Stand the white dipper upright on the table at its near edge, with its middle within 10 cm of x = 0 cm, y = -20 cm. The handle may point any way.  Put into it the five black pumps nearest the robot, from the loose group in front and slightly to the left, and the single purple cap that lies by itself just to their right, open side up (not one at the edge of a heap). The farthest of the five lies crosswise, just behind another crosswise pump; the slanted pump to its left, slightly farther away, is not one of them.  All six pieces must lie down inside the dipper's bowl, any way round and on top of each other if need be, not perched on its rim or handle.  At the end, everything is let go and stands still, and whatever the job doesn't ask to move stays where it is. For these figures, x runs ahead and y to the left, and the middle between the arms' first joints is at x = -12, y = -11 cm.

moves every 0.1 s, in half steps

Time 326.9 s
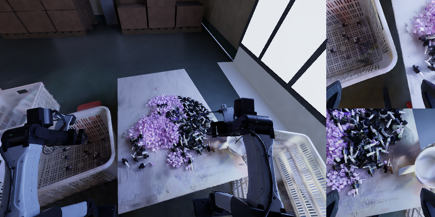C548 R569638339495588547600501508098 L393638327498588547600498508098

R512522504496510501493
R525542508491520505493
R539568512482546510486
R550576517478568515489
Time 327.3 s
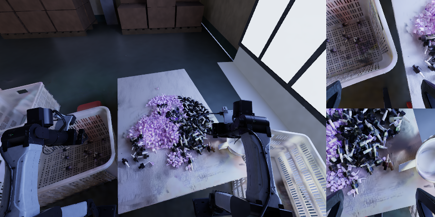C548 R572645339498591541600504497085 L393638327498588547600499508098

R553580522473582516484
R557584522471590518490
R558584518469592516485
R557584514469594516490
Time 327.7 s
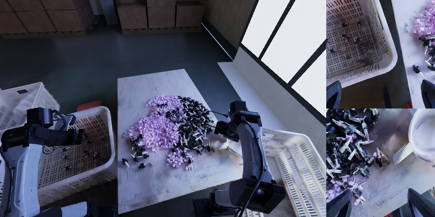C548 R579658343503597525590508456065 L393638327498588547600499508098

R557584510469596516486
R555586508467596516491
R556588506467594516495
R553586508467592516500
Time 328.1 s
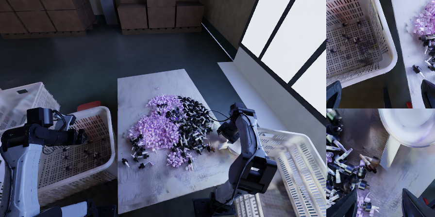C548 R587674344501600505560503420054 L393638327498588547600499508098

R549572509479570509500
R543556510489546505500
R525528506496524501500
R512514500498512500500
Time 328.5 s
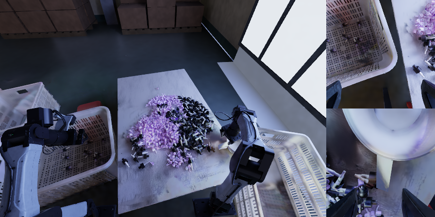C548 R594682347500600500540500408054 L393638327498588547600499508098

R501510494496508501500
R499508490494504501500
R498508488492504503500
R498508488492502503500
